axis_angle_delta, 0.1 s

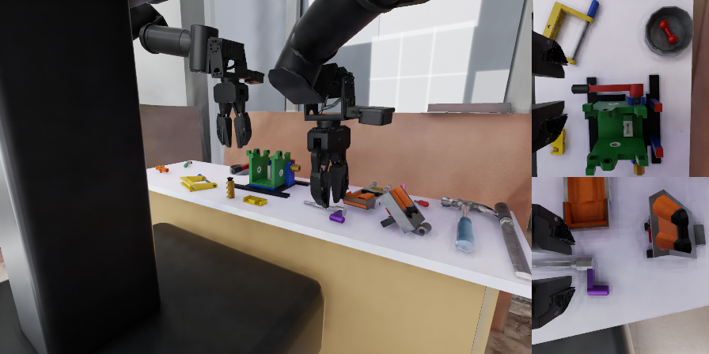R 194 -248 31, 6 -8 -100, -97 23 -8, 28. L 218 54 132, 2 -3 -100, -1 -100 3, 30. Camera -368 -459 231, 80 55 -25, 57 -82 0

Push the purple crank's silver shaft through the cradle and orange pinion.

right position: 0.1 -0.1 -0.6; rotation: -0.50 -0.61 -0.61 0.1; gripper: 2.8
left position: 0.0 0.0 0.0; rotation: 0.87 0.00 0.49 0.1; gripper: 3.1
